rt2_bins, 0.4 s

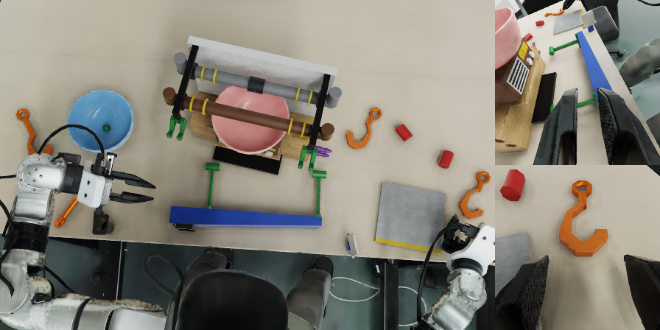R 255 -418 28, 81 -28 -51, -32 -95 -1, 57. L 209 182 172, 1 -94 -33, -95 9 -30, 15. Camera 77 -5 940, 26 3 -97, 13 -99 0

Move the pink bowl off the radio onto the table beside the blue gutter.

0 128 128 128 128 128 128 82 130 121 133 168 107 92 209
